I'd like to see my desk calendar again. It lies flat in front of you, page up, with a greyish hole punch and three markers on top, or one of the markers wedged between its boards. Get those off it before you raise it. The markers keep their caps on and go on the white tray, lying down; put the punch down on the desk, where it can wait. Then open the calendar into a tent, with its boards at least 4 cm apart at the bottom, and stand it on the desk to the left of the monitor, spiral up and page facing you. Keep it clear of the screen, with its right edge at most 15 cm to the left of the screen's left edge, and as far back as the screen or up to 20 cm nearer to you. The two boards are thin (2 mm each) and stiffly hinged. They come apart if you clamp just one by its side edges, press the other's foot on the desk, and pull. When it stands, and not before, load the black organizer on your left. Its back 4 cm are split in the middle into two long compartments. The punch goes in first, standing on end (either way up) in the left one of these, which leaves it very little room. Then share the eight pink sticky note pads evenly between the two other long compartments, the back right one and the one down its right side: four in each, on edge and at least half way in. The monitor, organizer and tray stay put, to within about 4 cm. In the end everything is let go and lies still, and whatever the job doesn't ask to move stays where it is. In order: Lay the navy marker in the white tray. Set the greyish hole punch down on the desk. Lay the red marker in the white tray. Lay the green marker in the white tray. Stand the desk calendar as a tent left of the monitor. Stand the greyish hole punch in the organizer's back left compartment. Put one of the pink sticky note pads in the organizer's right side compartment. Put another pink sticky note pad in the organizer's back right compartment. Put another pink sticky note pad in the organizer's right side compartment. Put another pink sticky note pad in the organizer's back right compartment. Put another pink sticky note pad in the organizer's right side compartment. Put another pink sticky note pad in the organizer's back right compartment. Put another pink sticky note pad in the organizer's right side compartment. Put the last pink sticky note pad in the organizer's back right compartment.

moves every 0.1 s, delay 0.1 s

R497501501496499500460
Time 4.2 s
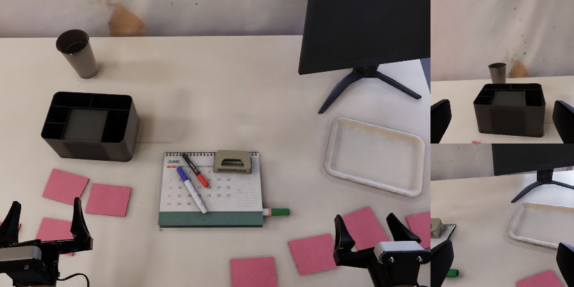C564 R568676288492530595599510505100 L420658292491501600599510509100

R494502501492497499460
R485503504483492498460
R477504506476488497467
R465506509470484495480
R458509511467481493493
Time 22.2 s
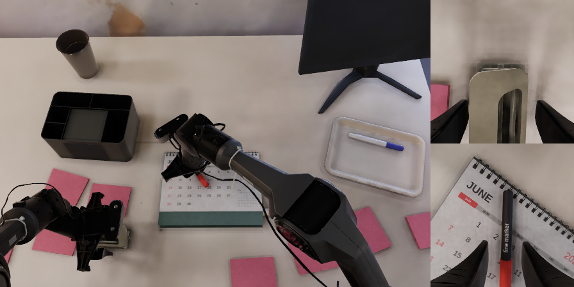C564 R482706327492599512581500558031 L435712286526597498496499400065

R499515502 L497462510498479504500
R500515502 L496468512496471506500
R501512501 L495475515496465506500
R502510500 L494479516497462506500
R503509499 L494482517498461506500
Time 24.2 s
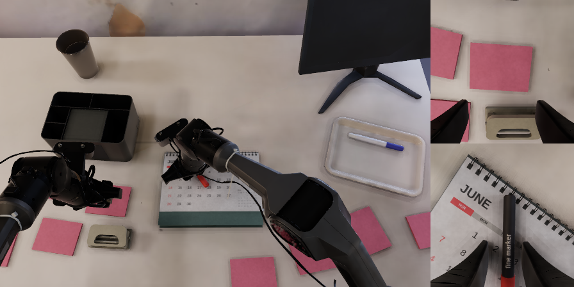C564 R481712328492599512582500557031 L429691304502599515600499493065

L500496502
L500497501
L500498500
hold
hold
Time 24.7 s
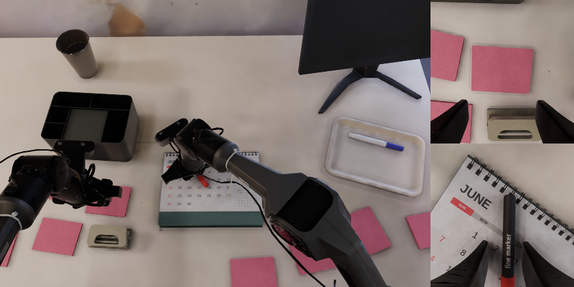C564 R481712328492599512582500557031 L429690305501599516600500493065

hold
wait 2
R500500500500500500470
R500500500500500500470
R500500500500500500484
R500500499500500500491
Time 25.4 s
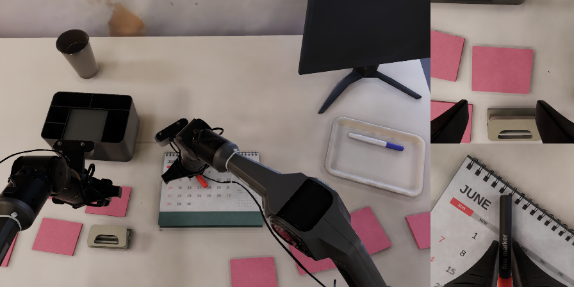C564 R481712328492599512582500557010 L429690305501599516600500493065

R500500500500500500491
R500500500500500500491
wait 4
R500493500
R500486500
R501469500503500503491
R501451501506501506491
R526450503504515505491
R550460506501528504491
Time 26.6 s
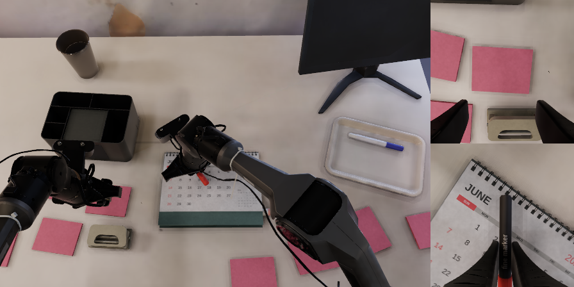C564 R483705328490598514583500555010 L429690305501599516600500493066

R573479509497541501491
R582491510495546499491
R584496510495550498491
R584497509495551498491
R584497508497552499491
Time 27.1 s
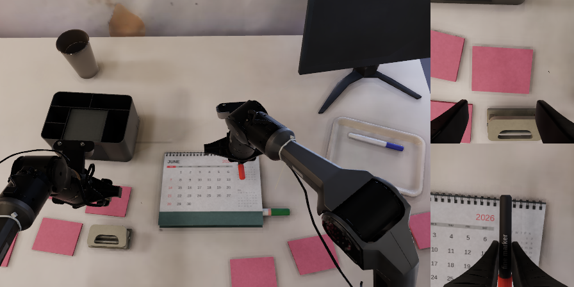C564 R513699331500599512600500499010 L429690305501599516600500493066

R585497506498553499491
R585498506499555499491
R585498506500556498491
R585498507501556498491
R585498506501557498491
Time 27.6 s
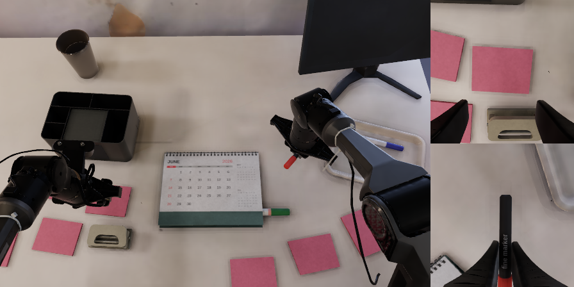C564 R546700334510599506575497434010 L429690305501599516600500493066

R585498505503557498491
R585500504503557498491
R579503504503553498491
R573505505504549498491
R552514504501535498491
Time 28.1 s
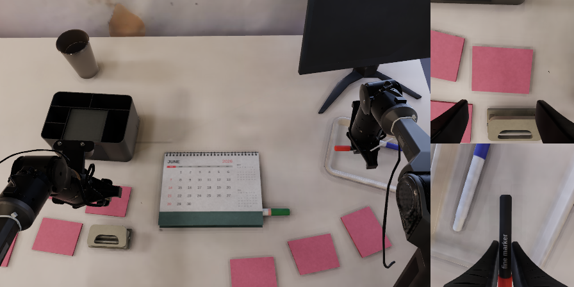C564 R586702336516599499496500400010 L429690305501599516600500493066

R534523502498524499491
R515526502497511500491
R505523503498504501491
R501515505
R500510505
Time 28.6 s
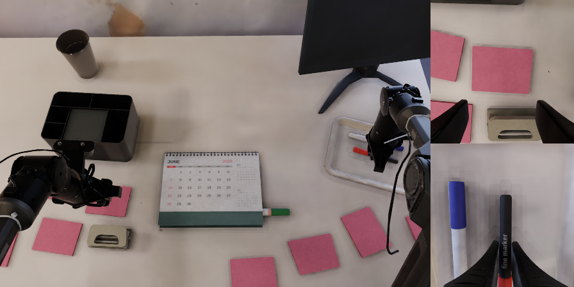C564 R597712336516598491469497405010 L429690305501599516600500493066

R499504503
R499502502
hold
hold
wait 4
R499501500500500500526 L505501503499504500460
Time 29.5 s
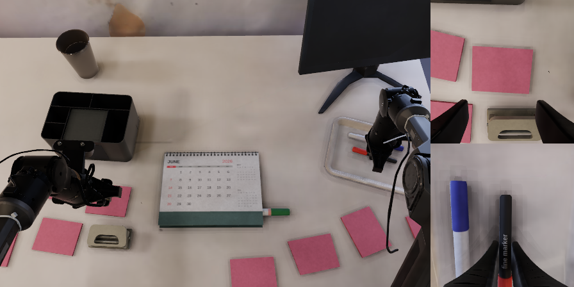C564 R597713336516598492469498405010 L429690305501599516600500493066

R499501500500500500526 L510501506498508501460
R499500500500500500519 L524504514496519502460
L535508520494529503468
R499492500501500499500 L549512528493538504482
R498485500502500499500 L558514533493544504500
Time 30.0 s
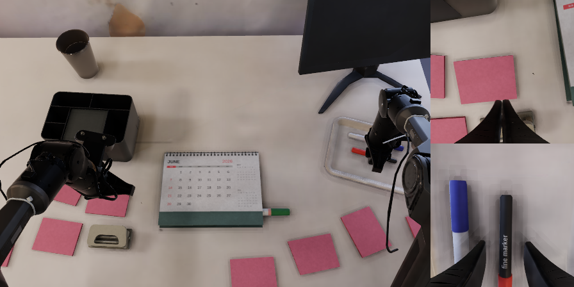C564 R597714337515598492469498405035 L438690309503599512596501470000

R492472498502492500500 L563515535495545504500
R486460495502484500500 L564515535497544504500
R473465487498466502500 L564515535499542504500
R462476479493453503500 L563515535500541503500
R456487474490442504500 L556514531501536503500
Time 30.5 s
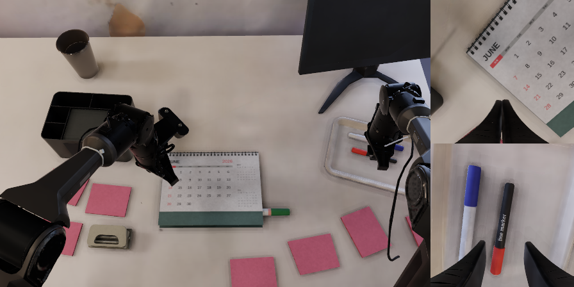C564 R593704335516599498490499400035 L466695325504600507560503420000

R454491472489438504500 L550514527501531502500
R454492472490435505500 L535511519501522502500
R454492473491434505500 L523509513501515501500
R453492474492433505500 L510507506500508501500
R453492476494433505500 L503506502499504501500
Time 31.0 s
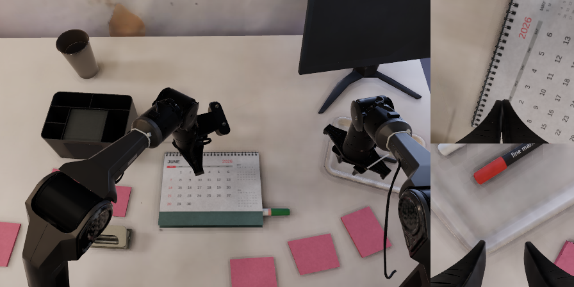C564 R574702324512599495571488431036 L483699334506600508529506405000

R454492476495433505500 L500505500
R455493476495433506500 L500505500
R455493477496433506500 L500505500
R455493478497433506500 L500505500
R455493478498433506500 L500504499
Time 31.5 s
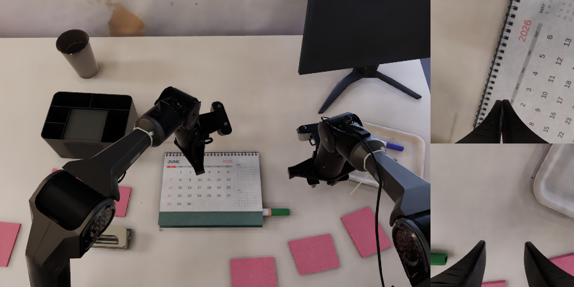C564 R556701314509599495598492520036 L484700335505600507527506404000

R455493477498433506500
R455493477499434506500
R455493477500434506500
R461494480500442505500
R466494483500450505500
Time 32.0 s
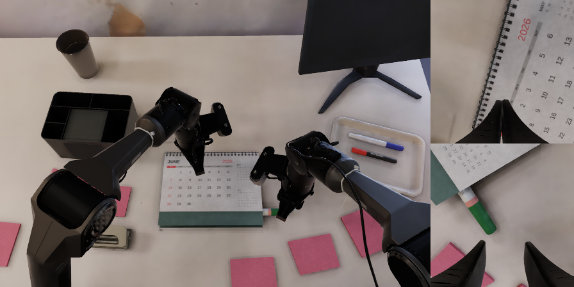C564 R538700305506600497541501591036 L484700335505600507527505404000

R475494488501464504500
R482494492501475504500
R489494496501487503500
R494495498501494503500
R496495500501497502500
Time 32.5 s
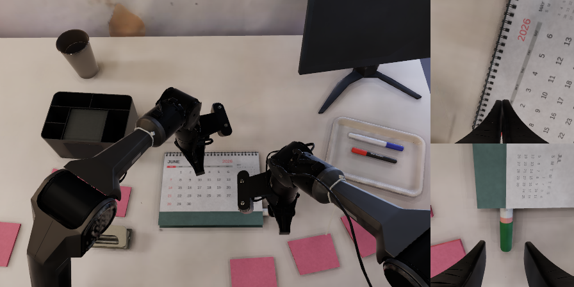C564 R530700300504600497501503600036 L484700335505600507527505404000

R496495500
R496495500
R496494500
R497495500
R498496500
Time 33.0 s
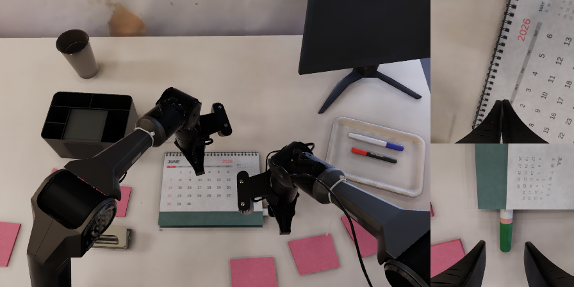C564 R530700300503600498499502600036 L484700335505600507527505404000

R499498501
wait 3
R499505501 L500507500
R498510501 L500513500499500501500
R498521500 L500524500498500502500
R498532499 L499533500497500502500
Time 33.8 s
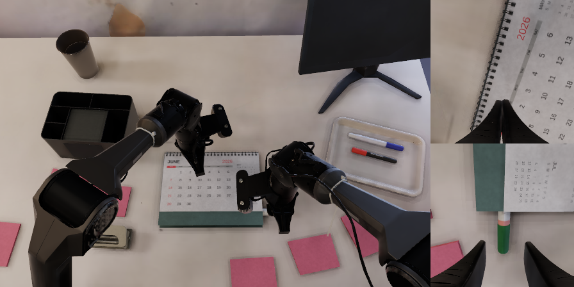C564 R529699301501600499499501600036 L484701334504600506527505404000

R499534498 L499531500497500502500
R500530498 L499526500
R501523498 L499518499499500501500
R502519497 L499514499499500500500
R502517497 L499512498
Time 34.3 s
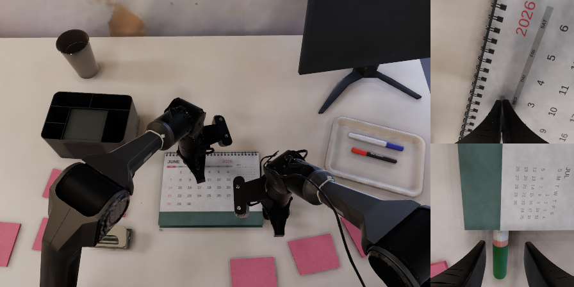C564 R528709302501600499498501600036 L483713333500600500526500404000

R502516496 L499512498499500501500
R503512496 L498514498
R503509496 L497516497
R503507496 L498515497
R503507496 L498515497
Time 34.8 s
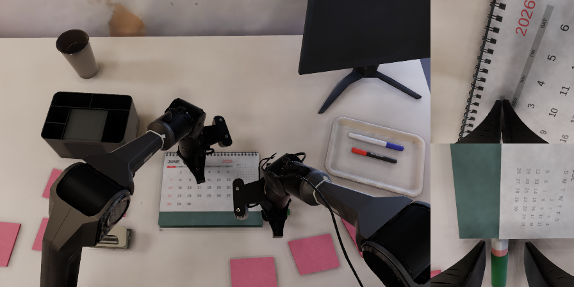C564 R527712302501600500498500600036 L483713333500600500526500403000

R503507496 L498515497
R503506496 L498515497
R503505496 L498515497
R502503498 L498515497
L498515497
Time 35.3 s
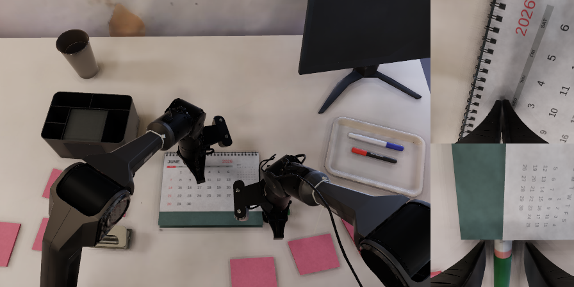C564 R528714301502600498498502600036 L483713333500600500526500403000

L498515497
L498515497
L498515497
L498515497
L498515497
L498515497
R500500500500499500465 L498515497
R500500500500499500465 L498515497
R500500500500499500480 L498515497
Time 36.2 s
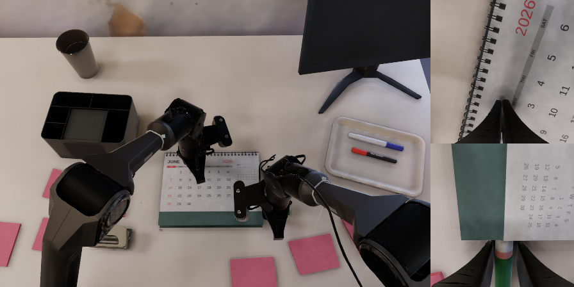C564 R528714301502600498498502600021 L483713333500600500526500403000

R500500500500500500485 L498515497
R500500500500500500485 L498515497
R500499500500500500485 L498515497
L498515497
L498515497
L498515497
L498515497
L498515497
L498515497
L498515497
L498515497
L498515497
L498515497
L498515497
L498515497
L498515497
R505500500 L498515497
R511500500 L498515497
R519500498 L498515497
R526500498 L498515497
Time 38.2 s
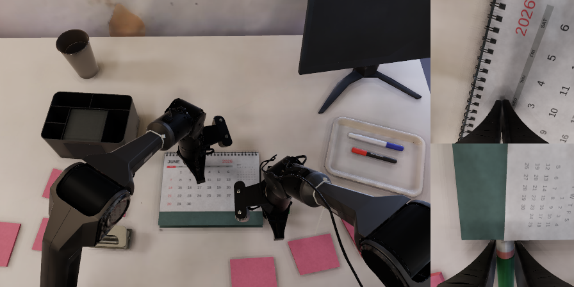C564 R529714301501600499498501600016 L483713333500600500526500403000

R531501498 L498515497
R531501498 L498515496
R531501498 L498514496
R532501497 L497514496
R532501497 L497514496
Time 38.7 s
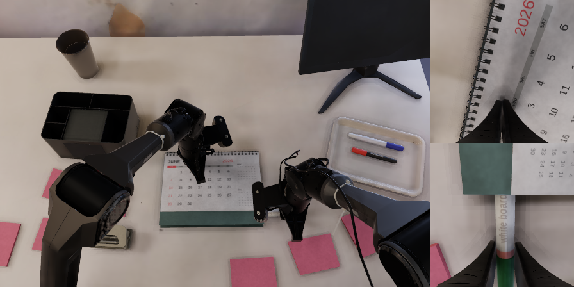C564 R539714300500600499499501600016 L483713333501600501526501403000

R532501497 L497514496
R527494497 L497514496
R522486498 L497513496
R517469499 L497513496497500501500
R512455500 L497510497
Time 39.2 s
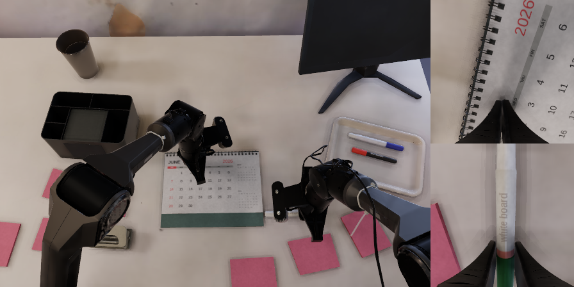C564 R548711299500600499499501600016 L483714333501600502526501403000

R530460513499506499490 L497510497
R551471525497513499490 L497510497
R569487534497517499490 L498505498498500501500
R575496537497516499490 L498499500499500501500
R577503537498514499490 L500491499500500500500
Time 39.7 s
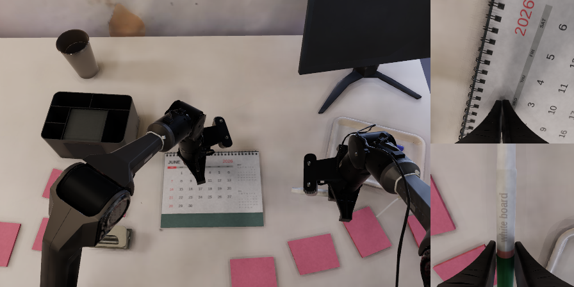C564 R565699308499600498515502599016 L483714333501600502526501403000

R578505538499512499490 L502483499501500499500
R573506535500508499490 L503482483
R567508532500505499490 L504482466
R549518521500502499490 L506481455
R533528513 L508480455504499497500
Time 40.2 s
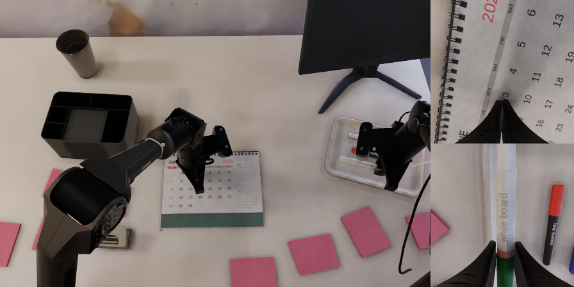C564 R594702324499600499532502595016 L482713324499600498525499403000

R517530506 L508485468505498497500
R510527505 L507491479505498497500
R507519503 L505497492504498497500
R505515500 L503500499503498497500
R504510498 L503501503503499498500
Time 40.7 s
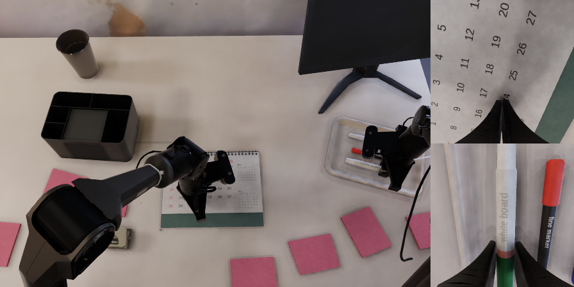C564 R599712326498600498532502595016 L483714311499600499525500403000

R504506498 L502503503502499498500
R504503498 L502504503
R504503498 L502506502
R504503498 L502506502
R504503498 L502506503
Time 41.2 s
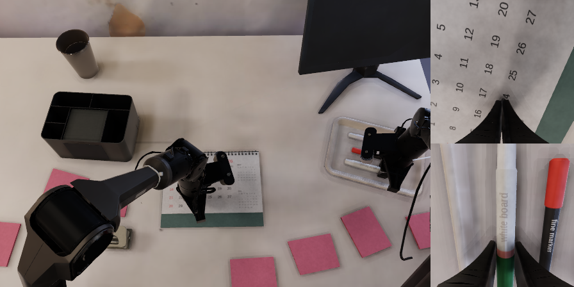C564 R599713326498600498532502595016 L483714311500600500525501403000

R503502498 L502505503
R503502498 L502505503
R502502498 L502505503
R501502498 L502506503
R501502499 L501506503
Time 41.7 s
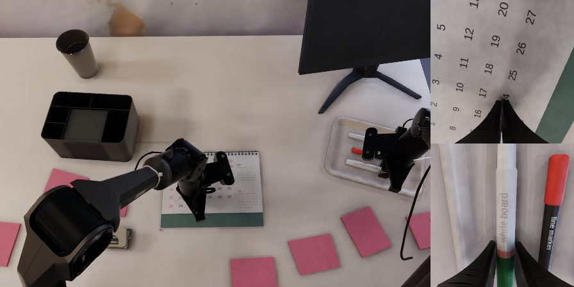C564 R600713326499600498532502595016 L483714311500600501525501403000

R500502499 L501505503
L502505503
L502505503
L502505503
L501506503
L501506503
R500501499500501500516 L502498503501499499540
R500501499500501500516 L502490503501499499540
R500500499500501500512 L509480517500502496540
L517470533500505492534
R499493499 L524466549502510488520
